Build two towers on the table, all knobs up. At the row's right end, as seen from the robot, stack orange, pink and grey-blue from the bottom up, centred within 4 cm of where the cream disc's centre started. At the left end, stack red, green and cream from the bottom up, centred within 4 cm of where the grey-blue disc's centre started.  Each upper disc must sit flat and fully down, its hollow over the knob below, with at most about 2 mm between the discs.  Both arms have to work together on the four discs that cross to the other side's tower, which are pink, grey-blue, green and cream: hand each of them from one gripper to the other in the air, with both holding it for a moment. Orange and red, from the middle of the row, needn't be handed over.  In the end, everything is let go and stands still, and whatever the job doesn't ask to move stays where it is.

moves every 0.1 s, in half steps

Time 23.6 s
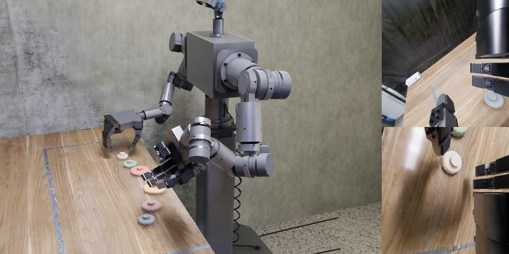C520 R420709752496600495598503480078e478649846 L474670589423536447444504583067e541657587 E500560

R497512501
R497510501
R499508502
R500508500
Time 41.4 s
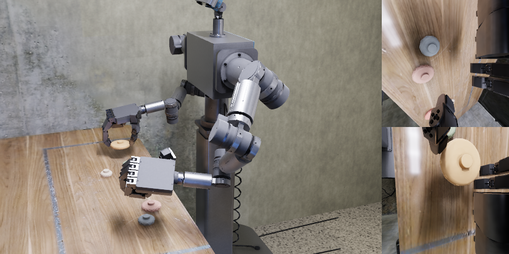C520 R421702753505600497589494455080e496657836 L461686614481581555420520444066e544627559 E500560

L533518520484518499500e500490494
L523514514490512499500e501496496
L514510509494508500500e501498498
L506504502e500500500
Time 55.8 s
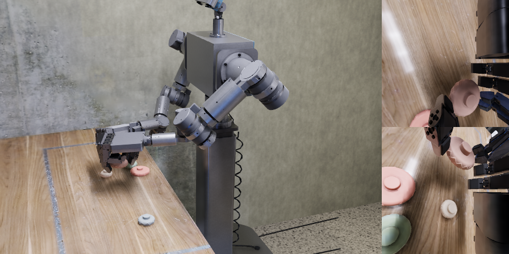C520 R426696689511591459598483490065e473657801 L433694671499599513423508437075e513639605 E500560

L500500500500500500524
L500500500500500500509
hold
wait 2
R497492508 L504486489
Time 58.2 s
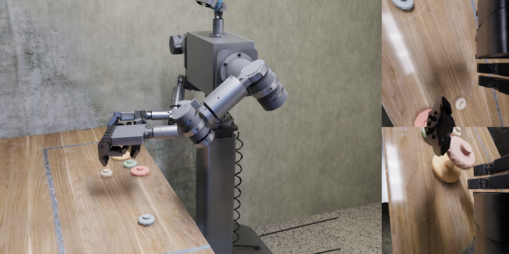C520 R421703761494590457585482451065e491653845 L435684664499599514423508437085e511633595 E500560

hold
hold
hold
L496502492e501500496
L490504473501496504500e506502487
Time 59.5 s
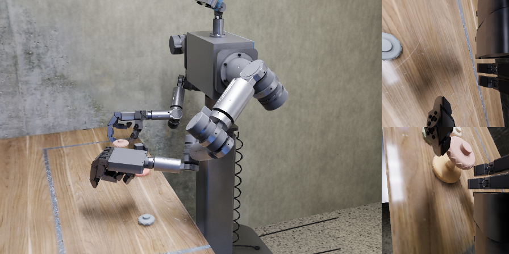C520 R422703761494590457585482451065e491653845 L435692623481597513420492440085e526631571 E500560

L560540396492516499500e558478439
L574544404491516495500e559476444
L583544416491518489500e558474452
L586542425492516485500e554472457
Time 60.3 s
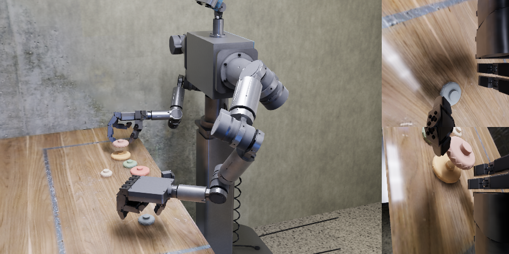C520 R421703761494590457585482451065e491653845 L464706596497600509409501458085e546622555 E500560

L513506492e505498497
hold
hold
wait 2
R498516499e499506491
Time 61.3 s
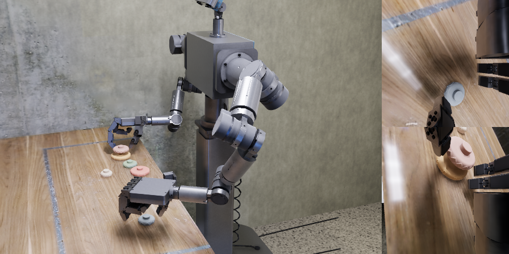C520 R422710760494590457585482451065e491655841 L465707595498600509409502459085e546621555 E500560

hold
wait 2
R497504501 L500508500
R496506501 L501514498
R497508501 L501516498
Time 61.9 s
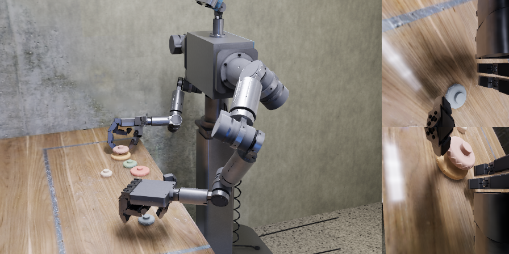C520 R421711760494590457585482451065e491655840 L465708594498600509409502458085e546622555 E500560

R498504499 L501512498
R498506499 L500512500
R500508500 L499512502
R500506500 L499512502
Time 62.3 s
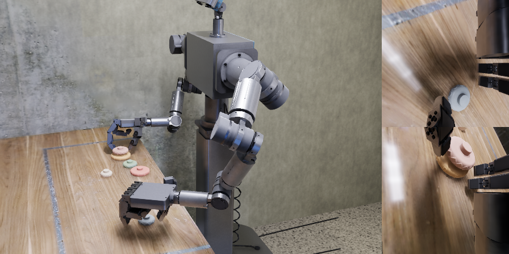C520 R421712760494590457585482451065e491655840 L465711594498600508409502459085e545624556 E500560

R500506500 L499510502
R500506500 L499510502
R500506500 L499508502
R500504500 L499508502
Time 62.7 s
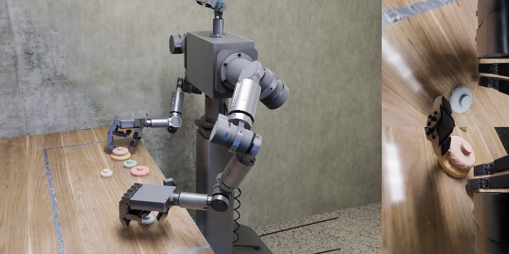C520 R421713760494590457585482451065e491655839 L465713594498600508409502459085e545626557 E500560

R500504500 L499506502
R500504500 L501506503
R498504499 L501506503
R498504499 L499506502
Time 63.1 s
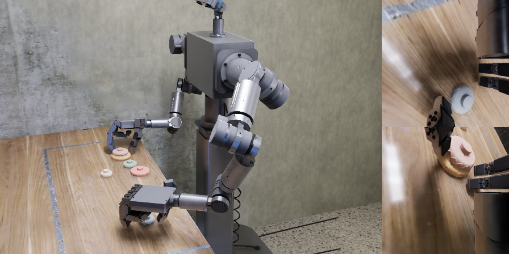C520 R421714760494590456585482451064e490656839 L465714595498600508409502459085e545627558 E500560

R500504500 L499504502
L499504502
L499504502
L501504503
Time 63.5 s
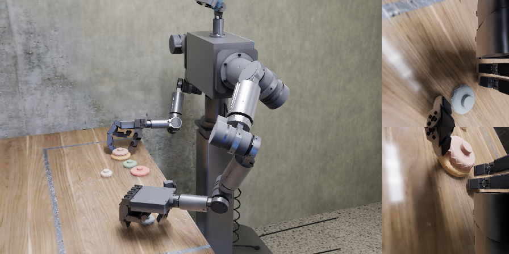C520 R421714760494590456585482451064e490656838 L465715595498600509409502459085e544628558 E500560

L501506503
L499506504
L499504504
L499504502
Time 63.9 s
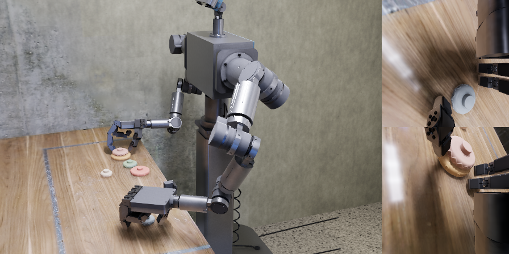C520 R421714760494590456585482451064e490656838 L465716596498600509409502459085e544629559 E500560

L499504502
hold
hold
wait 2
L500504506500500500490
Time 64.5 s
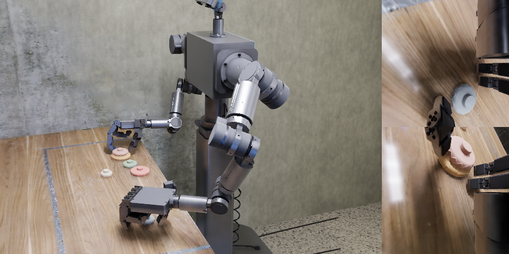C520 R421714760494590456585482451064e490656838 L465716596498600509409502459082e544629559 E500560

L499506510500500500490
L497506508500500500494
hold
hold
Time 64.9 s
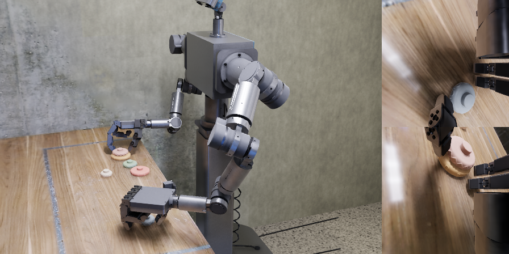C520 R421714760494590456585482451064e490656838 L464716598497600508409501459073e543630560 E500560

hold
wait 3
R500502500499500502526 L500500500500500500479
R500502500497500501526 L500500500500500500479
R500500500498500499509 L500500500500500500493
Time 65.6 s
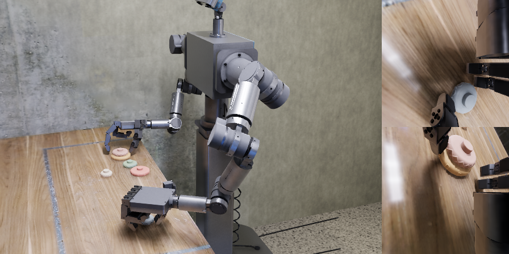C520 R421715760494590456585482451090e490656838 L464717598497600508409501459054e543630560 E500560

hold
hold
hold
R500476500 L500476500
R500450500 L500450500
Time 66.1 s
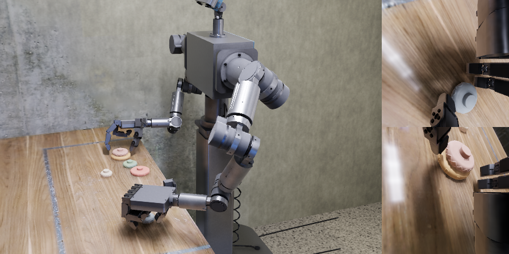C520 R421711759494590456586482451090e491655840 L465714598498600508409502459054e544627558 E500560

R500422500500500500485 L499420497
R499402502500500500485 L501400498
R500438500498500499494 L499438497
R500484500 L499482497
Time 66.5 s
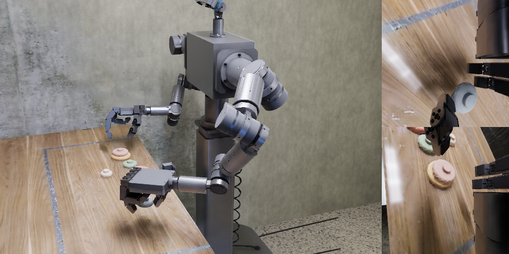C520 R420696759493589456585482451076e491652846 L464699598497600508409501459054e548616552 E500560

hold
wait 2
L492500504e495504503
L472498516499498504500e482514509
L448498535499494510500e463528521
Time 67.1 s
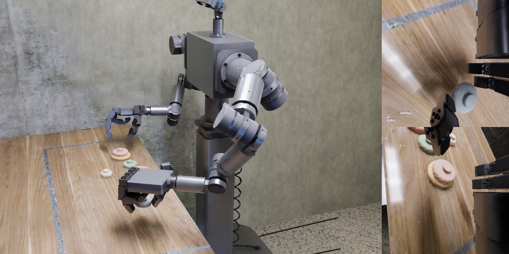C520 R420696759494590456585482451076e491652846 L461699600495600507410499457054e545618554 E500560

L426496557500492513500e448540535
L413494576500492513500e437548549
L408490591502488511500e431550561
L410490609505486510500e428552577
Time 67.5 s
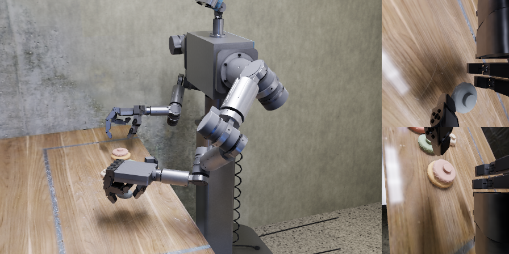C520 R420696759494590456585482451076e491652846 L443698615486599506414491450054e532628565 E500560

L420488625506486506500e428550590
L436490634506484500500e433542600
L453490640506486494500e441534605
L472490645508488488500e452526606
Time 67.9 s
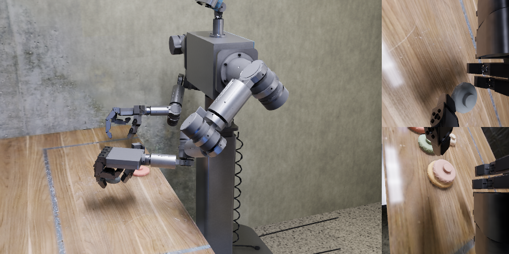C520 R420696759494590456585482451076e491652846 L430697643487599507420494440054e519636585 E500560

L491490640507490485500e461518603
L507490631508494484500e471510594
L514490610507498485500e481504576
L516490585504500489500e487500557
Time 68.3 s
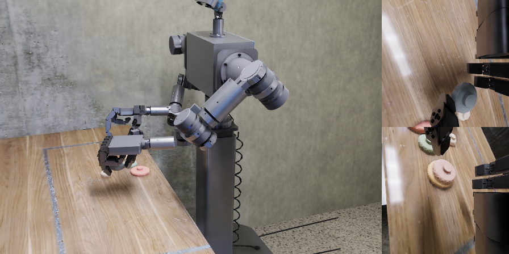C520 R420696759494590456585482451076e491652846 L431695667497599510423504437054e513638603 E500560

L512494551503500492500e492500535
L504498520e497500514
hold
hold
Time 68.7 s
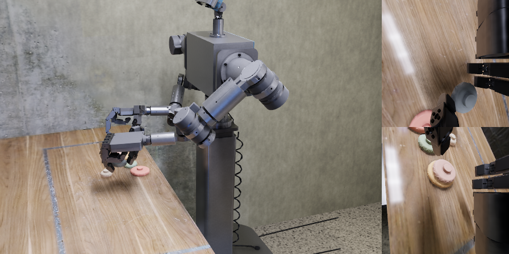C520 R420696759494590456585482451076e491652845 L432694672500599511423507437054e513638607 E500560

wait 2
R503506480496498499500e496506488
R508516427489488496500e475520460
R512522363484476492500e449530426
R513516315481466494500e427530396
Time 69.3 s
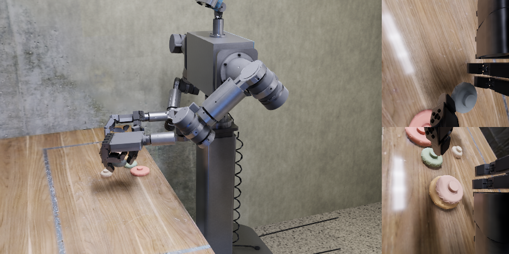C520 R423701740504585448589474464076e484655835 L432694672500599511423507437054e512638607 E500560

R513500291480460497500e415518377
R507482296484460503500e413500370
R500466323489464509500e422484379
R496462366494472511500e441476405
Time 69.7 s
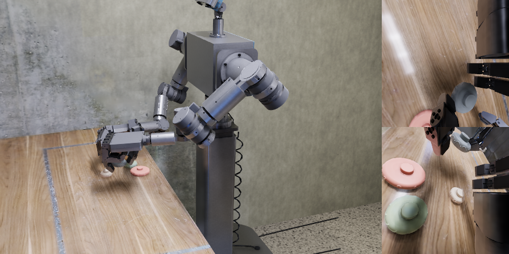C520 R425698704517579442596472490076e469656813 L432694672500599511423507437054e512638607 E500560

R494472422497484509500e465480440
R498488470499494504500e487492477
R500498494
hold
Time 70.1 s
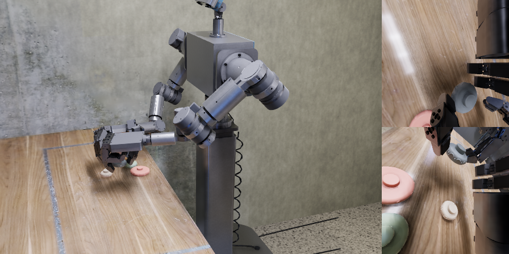C520 R425695693519579442597476498076e465654805 L432694672500599511423507437054e513638607 E500560

hold
hold
R503506492e506502489
R508514477e513502468
R509514473e514502465
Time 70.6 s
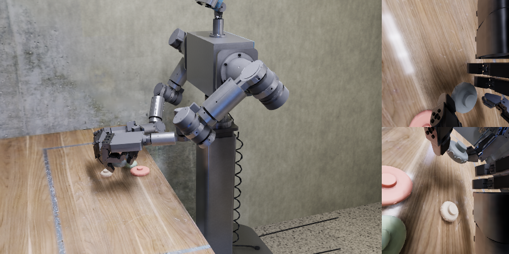C520 R425696690518580442597476497076e466654802 L432694672500599511423507437054e513638607 E500560

R508506484e509500480
R501502496
hold
hold
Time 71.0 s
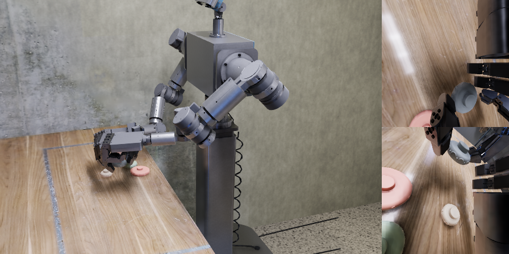C520 R425697689519580442597476497076e467654800 L432694672500599511423507437054e513638607 E500560

hold
R503500499499500502495
R503500497499500502495
R503500497
R503500499
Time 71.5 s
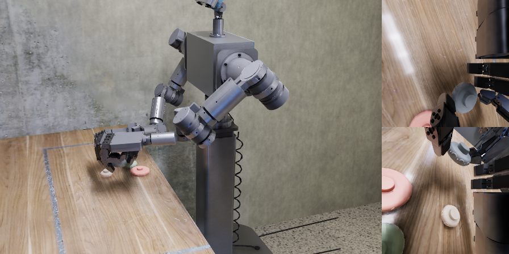C520 R426697689518580442597476498072e467654799 L432694672500599511423507437054e513638607 E500560

R503500497
R503500497
R501500496
R501500496
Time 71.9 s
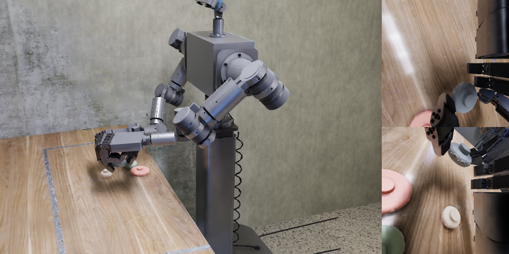C520 R426697688518580442597476498072e467654799 L432694672500599511423507437054e513638607 E500560

R502500494
R501500496
R501500496
R501500496
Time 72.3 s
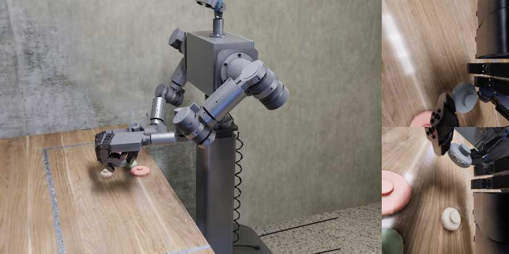C520 R427697687518580442597476497072e468654798 L432695672500599511423507437054e513638607 E500560

hold
R503500499500500500479
R500500500500500500479
R500498500500500500492
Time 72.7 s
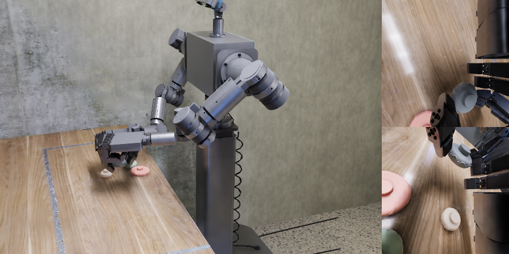C520 R427697687518580442597476497054e468654798 L432695672500599511423507437054e513638607 E500560

hold
hold
hold
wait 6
L500500500500500500525
